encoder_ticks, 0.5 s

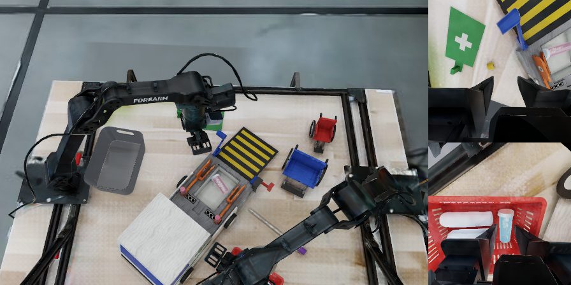R joints 34 137 109 -59 6 -25, -237 -52 27, 6 11 -99, 52 84 12, 32. L joints 22 124 106 -75 2 1, 130 78 107, -5 5 -100, -95 -32 3, 41. Camera -309 -5 1013, 42 2 -91, 3 -100 -1
2440,3605,3286,1382,2118,1758,32,2298,3460,3251,1195,2067,2061,41

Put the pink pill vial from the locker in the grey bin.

2438,3612,3289,1382,2116,1758,0,2097,3507,3349,1166,2058,1546,53
